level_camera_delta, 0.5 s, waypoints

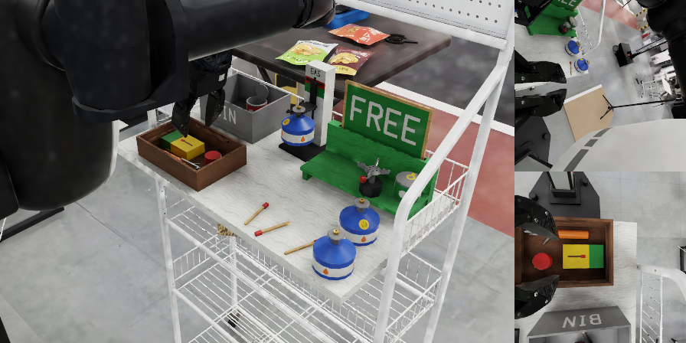R -131 597 1017, -17 97 16, 69 0 72, 62. L -175 390 851, 54 54 -64, -83 23 -51, 13. Camera 720, 0 57 82, 100 0 0

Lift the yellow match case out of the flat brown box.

R486553509502500502501 L500500500500500500501
